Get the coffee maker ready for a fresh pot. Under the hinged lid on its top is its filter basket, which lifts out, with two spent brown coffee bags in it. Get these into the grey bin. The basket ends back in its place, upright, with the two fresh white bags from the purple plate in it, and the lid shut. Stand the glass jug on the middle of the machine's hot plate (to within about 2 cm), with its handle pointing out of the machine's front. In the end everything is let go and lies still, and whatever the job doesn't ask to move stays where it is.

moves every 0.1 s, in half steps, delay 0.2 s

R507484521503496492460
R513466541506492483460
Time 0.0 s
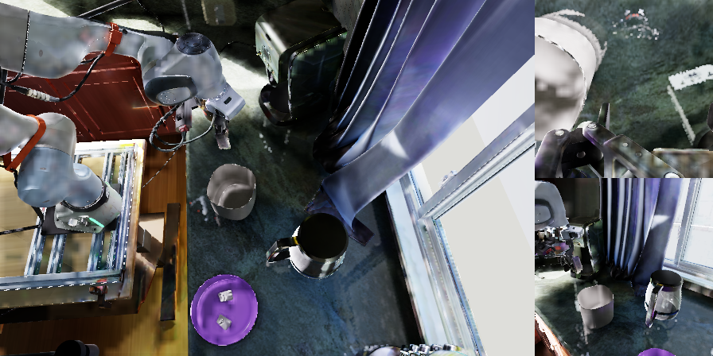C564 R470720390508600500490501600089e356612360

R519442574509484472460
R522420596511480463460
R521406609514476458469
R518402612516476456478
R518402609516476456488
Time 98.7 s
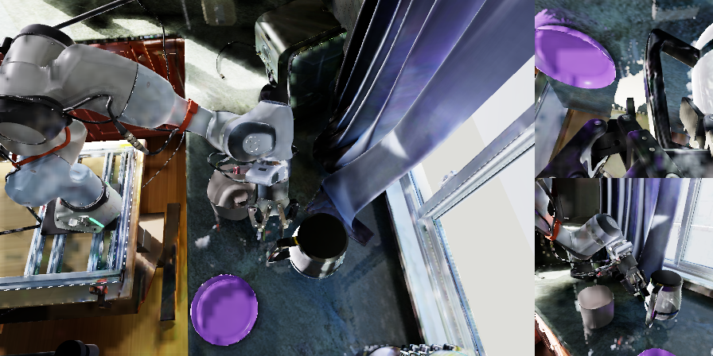C564 R504725314498574432596519519047e399621353

R504504501
hold
hold
R497498500
R496498501
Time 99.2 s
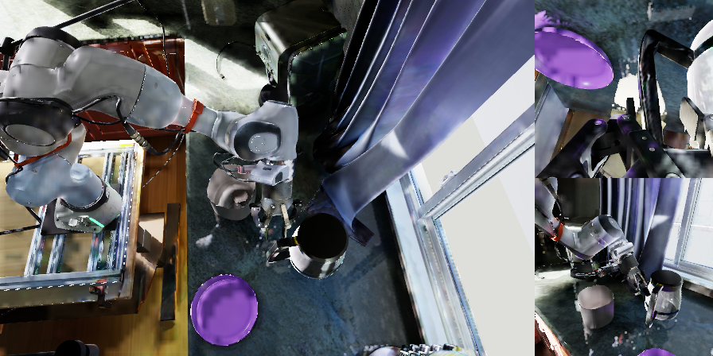C564 R506726314497573432597520517047e402622353

R496498501
R496500501
R496500501
R496500501
R496500501
R493512490500504500500
R493524479500508500500
R492536469500506500500
R495546463
R497552460
R503552460
R506548460
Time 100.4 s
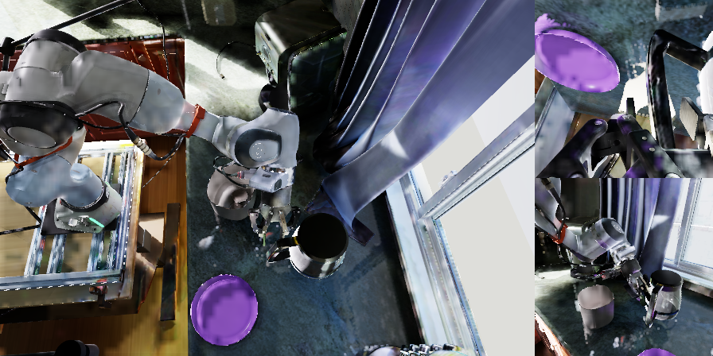C564 R504730311494573432597521513047e403623352

R507542465
R507530476
R509520486499496496500
R509512492499496496500
R510508493499494496500
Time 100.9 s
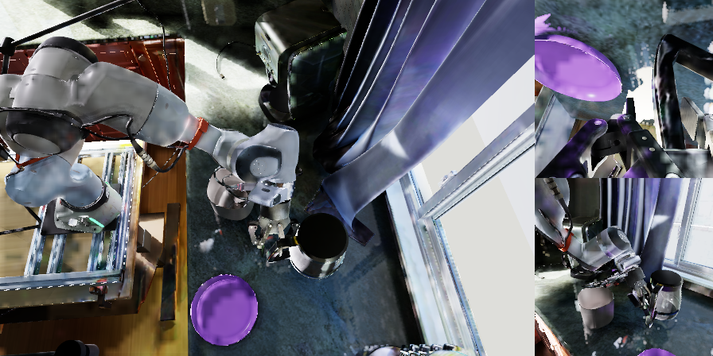C564 R503736305492573432597521512047e406625350

R510508493499494496460
R510508493499494496460
R506508494500496497460
R504506496500498497466
R501504499500500500476
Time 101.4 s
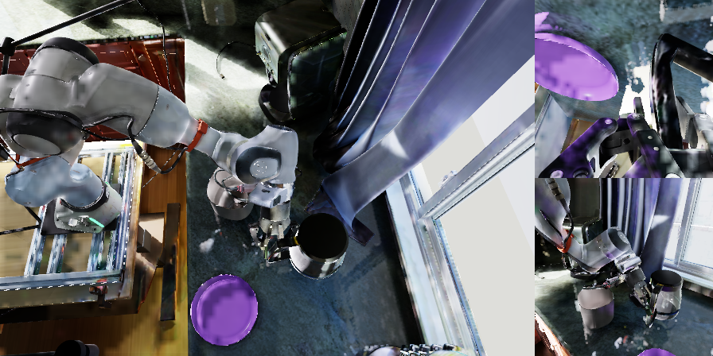C564 R504737305494573432597520513029e406625350

R500504500500500500480
R500504500500500500480
R500504500500500500480
hold
hold
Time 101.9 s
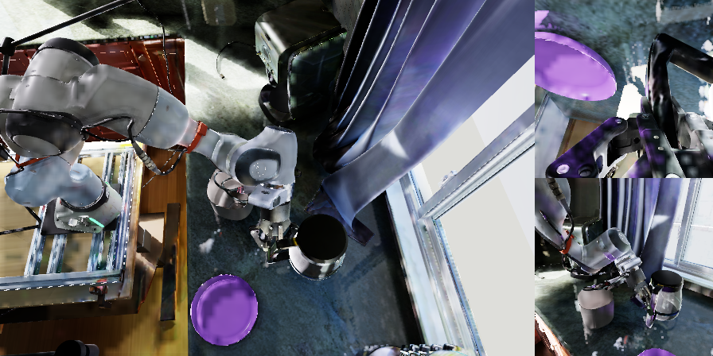C564 R504737304495573432597519514020e406625349

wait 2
R499488501
R499474501
R497452508
R493432516
R484406535500494500490
R474380551500490500490
R464368561500490500490
R454368565499490501490
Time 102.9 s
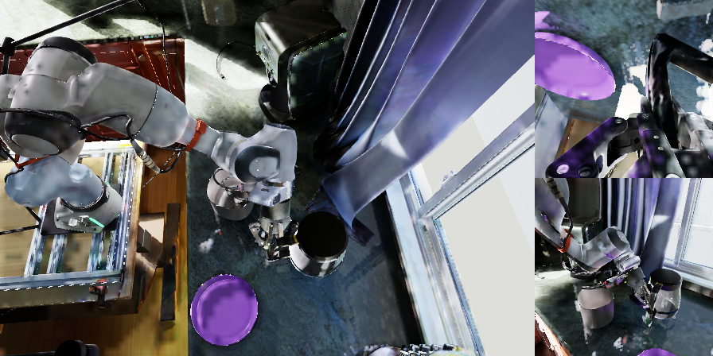C564 R504735306497573432597519516020e405624350

R459394546499492501490
R466420528
R473442513
R482454504
R486456503
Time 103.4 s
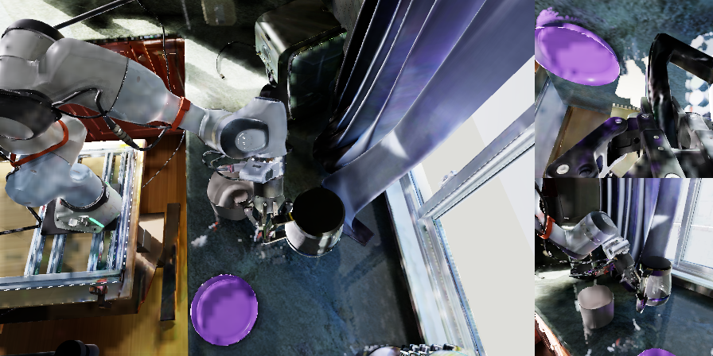C564 R501723315501573432596519521021e395619354

R492458503
R494466503
R496480504
R497494503
R500506500
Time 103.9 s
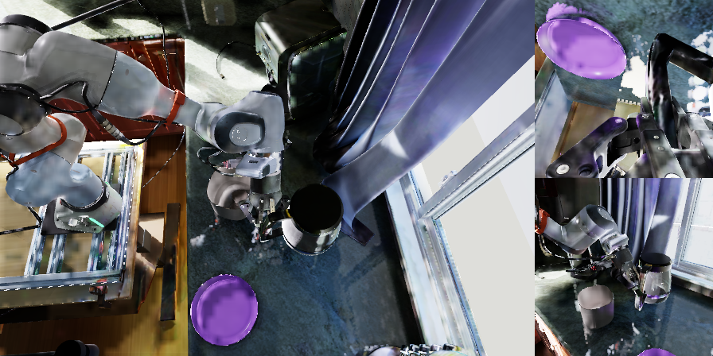C564 R499717315500573432596519521021e391617355

R501508499
R504508499
R506506500
R508504500
R508504500
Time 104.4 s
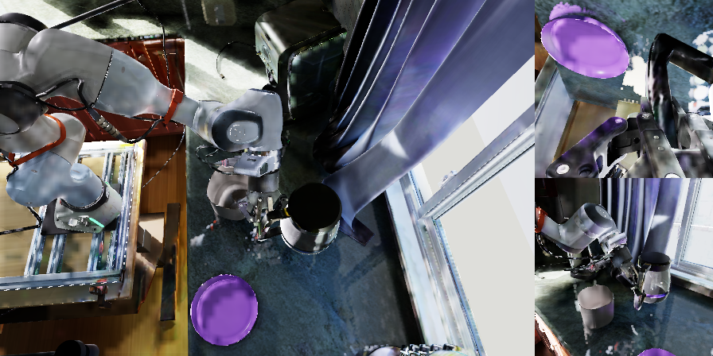C564 R498717315500573432596520521021e390617355

R508504500
R508504500
R508502500
R508500500
R508500500
R506498500
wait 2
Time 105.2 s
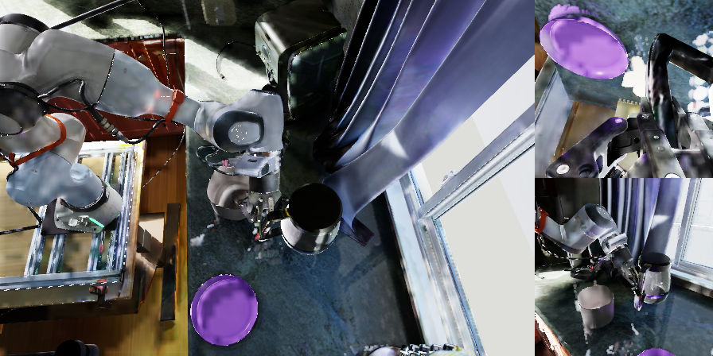C564 R499717315500573432596520521021e391617355

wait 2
R491484520499498499490
R483466537499494499490
R467438566499490499490
R450414586500486500490
R436412592499486501490
R426420587499486501490
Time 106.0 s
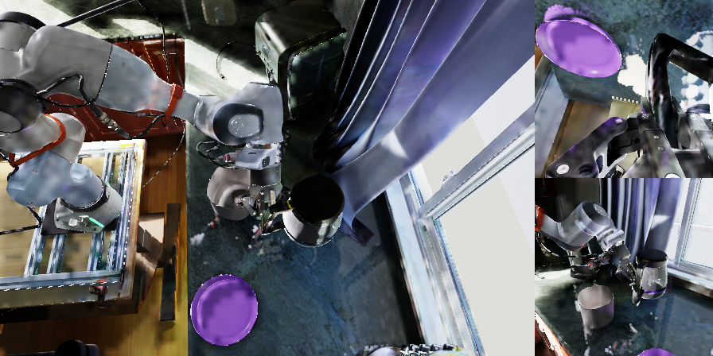C564 R500714321503573432595519524021e389616356

R423434579497488503490
R423454573499488504490
R425464572499488504490
R429472573499488504490
R428476575499488504490
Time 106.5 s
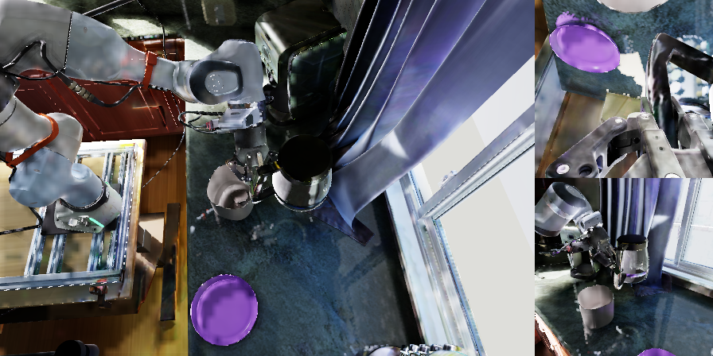C564 R493702339510573433593517532021e376613361

R429478576499488504490
R429480576497488503490
R430486575497488503490
R429494573497488503490
R430498572497490503490
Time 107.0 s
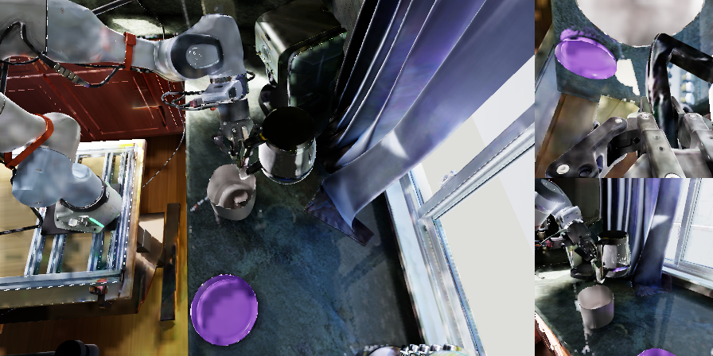C564 R484699356515574434590518540021e367612363

R430508569497490500490
R429514568497492500490
R430518566497492500490
R430526563497492500490
R432530559499492499490
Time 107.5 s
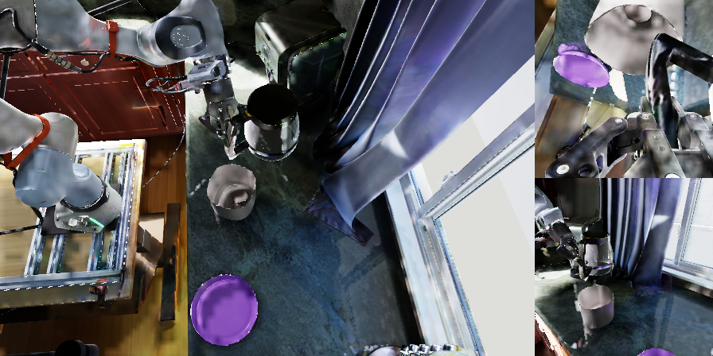C564 R476700371519574435586519547021e361612365

R433534558497494497490
R435538553497492497490
R438542553497492497490
R440546553500492497490
R445550555500492497490
